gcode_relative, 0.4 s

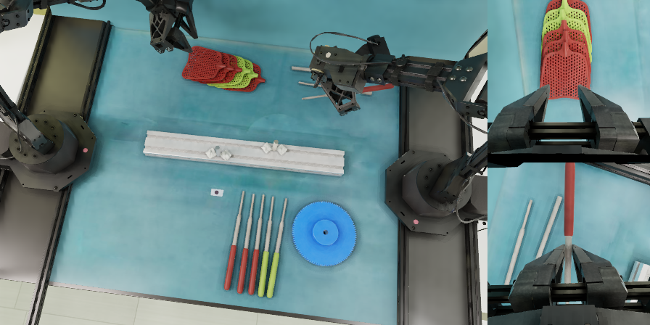R 214 -244 90, 19 -48 -86, -95 -33 -3, 8. L 300 154 101, -9 -56 -83, -99 13 2, 35. Camera -239 -27 897, 29 2 -96, 11 -99 1

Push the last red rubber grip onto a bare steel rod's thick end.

T1 G91 G1 X5.6 Y-3.9 Z-31.0 A-0.1 B0.1 C-14.0 S0.0
T2 G91 G1 X0.0 Y0.0 Z0.0 A0.0 B0.0 C0.0 S35.9
